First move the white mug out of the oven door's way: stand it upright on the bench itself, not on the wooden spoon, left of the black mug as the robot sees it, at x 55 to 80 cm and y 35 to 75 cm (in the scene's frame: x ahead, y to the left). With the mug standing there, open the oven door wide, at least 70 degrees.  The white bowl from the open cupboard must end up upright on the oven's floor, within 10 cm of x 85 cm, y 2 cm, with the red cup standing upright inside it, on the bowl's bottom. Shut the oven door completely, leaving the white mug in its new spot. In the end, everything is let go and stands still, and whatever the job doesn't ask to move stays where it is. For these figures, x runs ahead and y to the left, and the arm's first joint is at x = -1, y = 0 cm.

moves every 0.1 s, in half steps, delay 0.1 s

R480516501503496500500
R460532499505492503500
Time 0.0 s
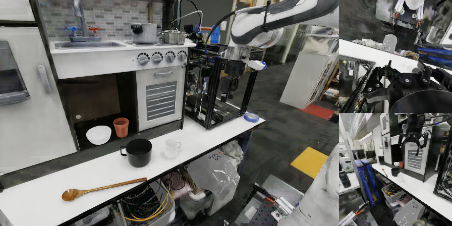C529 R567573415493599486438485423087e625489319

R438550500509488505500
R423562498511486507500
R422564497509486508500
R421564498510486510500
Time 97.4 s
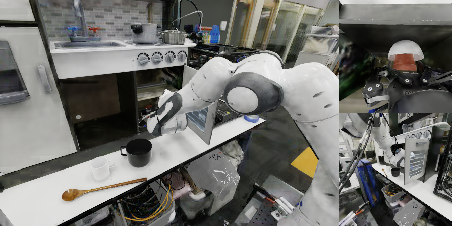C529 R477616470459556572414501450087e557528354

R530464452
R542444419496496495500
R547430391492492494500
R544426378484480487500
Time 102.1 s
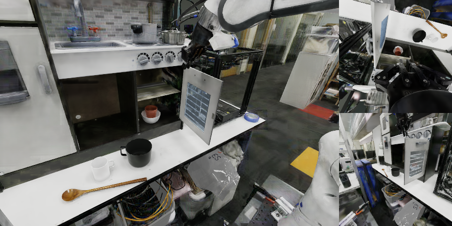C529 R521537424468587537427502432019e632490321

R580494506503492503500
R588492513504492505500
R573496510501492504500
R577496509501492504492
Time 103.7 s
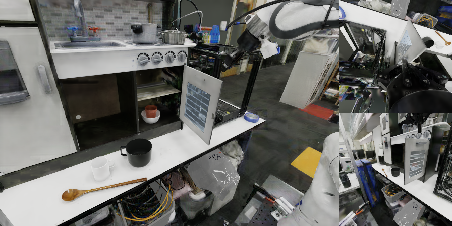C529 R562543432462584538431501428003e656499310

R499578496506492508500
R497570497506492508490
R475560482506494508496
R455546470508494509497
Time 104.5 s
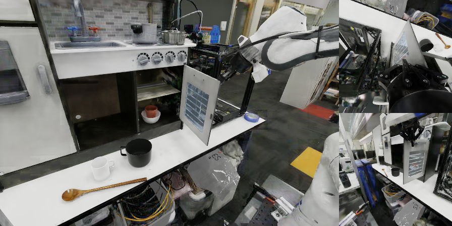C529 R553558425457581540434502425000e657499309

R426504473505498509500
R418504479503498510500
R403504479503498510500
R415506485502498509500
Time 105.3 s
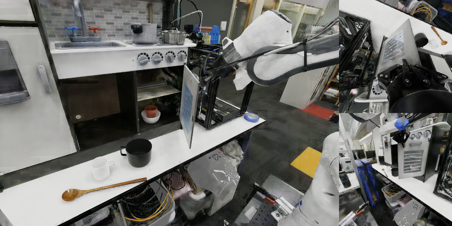C529 R533559417452576543436503423000e649495311

R405500514500498510500
R400498520500500510500
R390496524503500510500
R404498522502500509500
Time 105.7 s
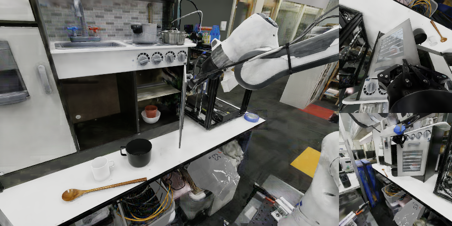C529 R521559417450574544437503423000e641492315

R401500527502500509500
R398500537502500509500
R389498542503500510500
R407498538502500509500
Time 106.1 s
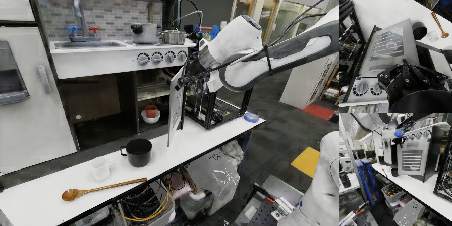C529 R510559419448573545437503422000e631490320

R406500546502500509500
R407498554504498507500
R402496563505498509500
R418496557506498508500
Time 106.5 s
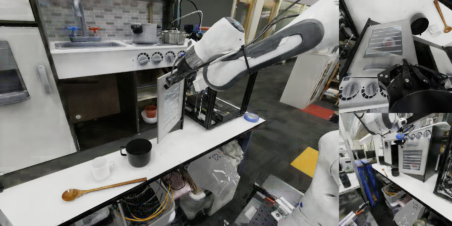C529 R498559423445571544437501422000e621489325

R417498563508498506500
R420498566508498506500
R423496566508498506500
R436496558509498505500
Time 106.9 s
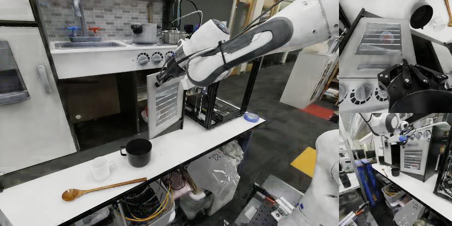C529 R488560429443569544438499422000e610490330

R444496554509498505500
R453496549508498504500
R459494547508498504500
R465494542508498504500
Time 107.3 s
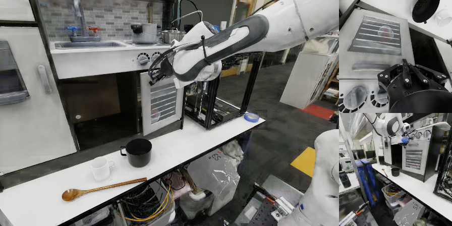C529 R482560435442568545439499421000e601492332

R468494537508500504500
R476494528507500502500
R478494526507500502500
R480494527507500502500
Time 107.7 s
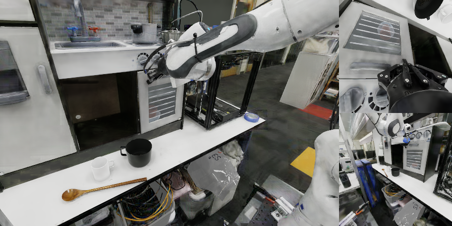C529 R479560438441567545439500421000e597493333

R480494529507500502500
R480496532507500502500
R484496528
R486498524
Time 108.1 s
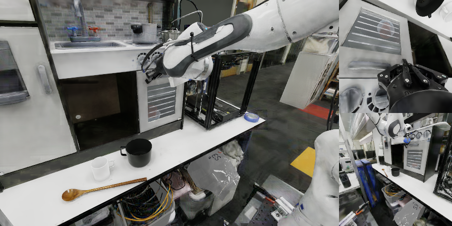C529 R477559440441566546439500421000e595493334

R490496519
R490496516
R491496515
R493496514
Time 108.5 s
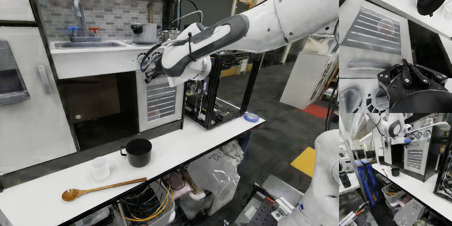C529 R476560441441566546439500421000e593494334

R495496512
R496498511
R498498507
hold
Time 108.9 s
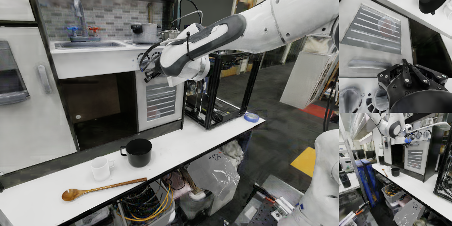C529 R476559442440565547439501421000e592494334

hold
hold
hold
hold
R525474480498500501514
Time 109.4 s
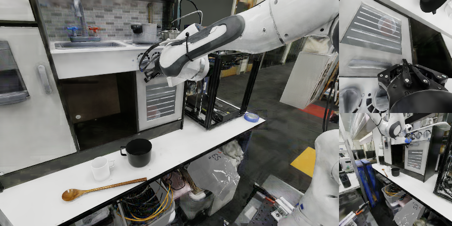C529 R476559443440565548439502421000e592494334

R548450461498500501511
R575422440497500500540
R600408417496500501540
R588436422492498499540
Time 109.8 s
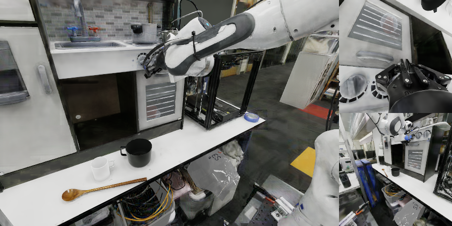C529 R478551441441563550438504421017e598493333

R570470434490498500540
R548500455490498498540
R531520472492500496540
R519524479492502496539
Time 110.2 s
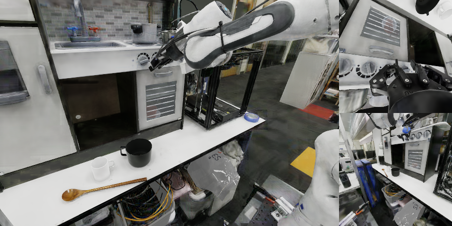C529 R486542435439562549439502420052e611490330

R516522484493502495531
R514512486495500497522
R512504490497500500513
R508496494498500501505
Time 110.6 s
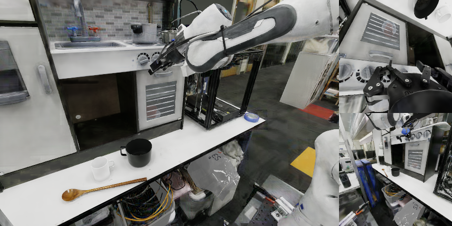C529 R488546433440565548439502421085e612490330

R503496495
R500498497
hold
hold
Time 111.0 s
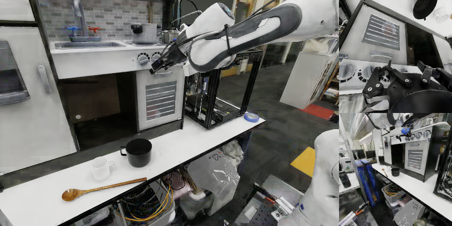C529 R489545432440565547439501421087e614489329

R497500503
R497500503
R497500503
R497500503
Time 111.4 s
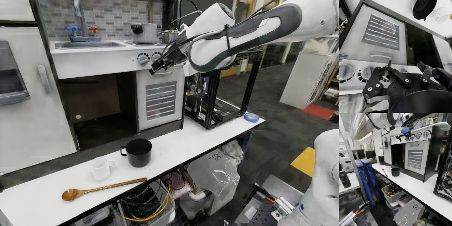C529 R489545432440565547439501421087e614489329

R497500503
R497500503
R497500503
R497500503
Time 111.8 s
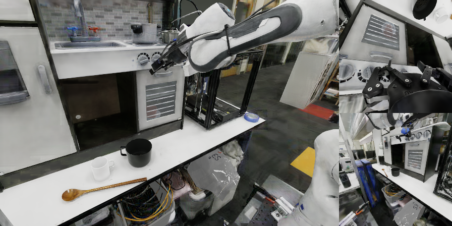C529 R489545432440565547439501421087e614489329

R497500503
R497500503
R497500503
R497500503
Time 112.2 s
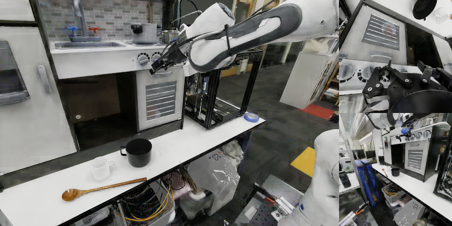C529 R489545432440565547439501421087e614489329

R497500503
R497500503
R497498503
R497498503
R498496504
done
